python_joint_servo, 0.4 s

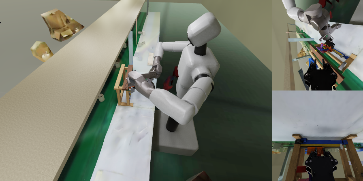R joints 70 33 -104 -111 -71 2 73, 452 -60 76, 71 3 -70, -5 100 0, 26. L joints -109 57 113 -102 -9 -36 -27, 426 46 304, 13 -82 -56, -22 52 -82, 25. Camera 303 798 906, 10 -70 -71, -99 -15 0
right.servo_j([1.217, 0.574, -1.820, -1.931, -1.247, 0.041, 1.278])
right.gripper.move(0.026)
left.servo_j([-1.899, 0.993, 1.964, -1.777, -0.159, -0.623, -0.471])
left.gripper.move(0.025)

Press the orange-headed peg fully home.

right.servo_j([1.227, 0.460, -1.830, -1.875, -1.213, 0.078, 1.319])
